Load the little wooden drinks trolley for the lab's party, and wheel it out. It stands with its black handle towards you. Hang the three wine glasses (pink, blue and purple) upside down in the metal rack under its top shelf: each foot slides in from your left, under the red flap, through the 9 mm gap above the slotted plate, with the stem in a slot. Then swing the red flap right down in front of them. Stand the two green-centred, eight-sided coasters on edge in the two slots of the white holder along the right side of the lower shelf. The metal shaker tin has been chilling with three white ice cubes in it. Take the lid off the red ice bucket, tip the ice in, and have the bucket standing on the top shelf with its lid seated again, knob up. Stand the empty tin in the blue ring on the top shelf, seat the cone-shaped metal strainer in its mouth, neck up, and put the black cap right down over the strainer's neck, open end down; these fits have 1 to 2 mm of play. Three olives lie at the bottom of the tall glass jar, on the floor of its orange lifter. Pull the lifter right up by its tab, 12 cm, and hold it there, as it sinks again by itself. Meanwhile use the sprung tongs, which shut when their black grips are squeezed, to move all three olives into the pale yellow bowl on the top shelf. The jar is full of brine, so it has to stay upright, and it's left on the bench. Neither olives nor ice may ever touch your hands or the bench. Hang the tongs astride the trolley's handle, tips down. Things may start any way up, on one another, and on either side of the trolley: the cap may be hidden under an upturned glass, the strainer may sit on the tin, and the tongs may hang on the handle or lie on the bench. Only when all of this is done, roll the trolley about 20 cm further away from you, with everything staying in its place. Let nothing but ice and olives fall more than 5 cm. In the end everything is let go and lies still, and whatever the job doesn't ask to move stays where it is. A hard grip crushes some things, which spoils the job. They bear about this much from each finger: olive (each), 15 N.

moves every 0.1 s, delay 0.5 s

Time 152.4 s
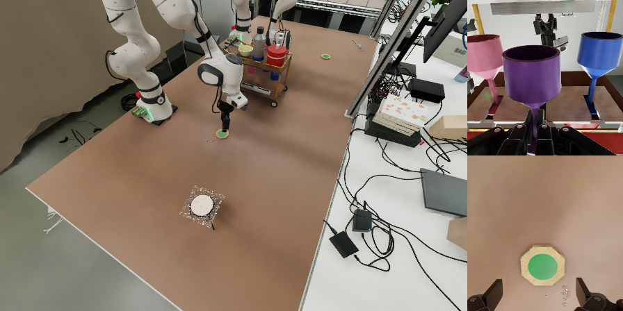C552 R486680435483598498509500400088e420530466 L554648550452467419586499450009e582565664

L493503481
L492504481
L489504480
L489505481
L490505482
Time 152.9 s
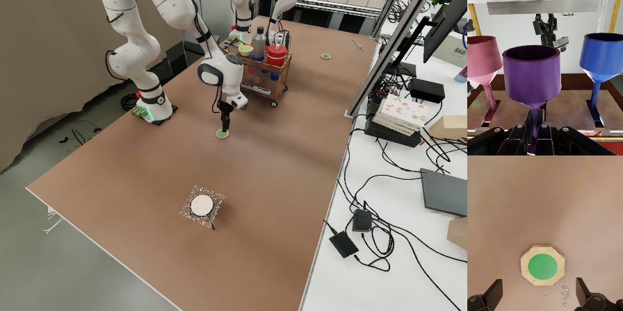C552 R486680435483598498509500400088e420530466 L553648547452467419587499450009e581566662

L491505485
L493506487
L495505491
L496505494
L497505496
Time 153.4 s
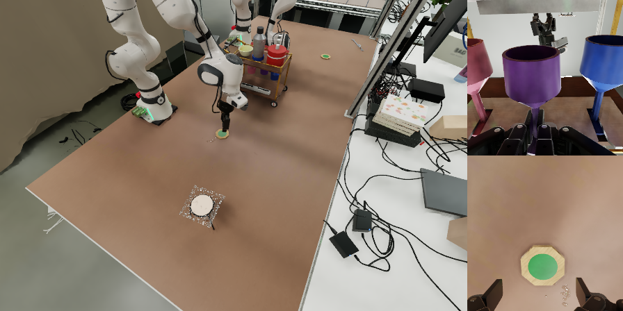C552 R486680435483598498509500400088e420530466 L550647541453467418587499450009e580567660

L498505496
L498505496
L498504496
L498503497
L498502498
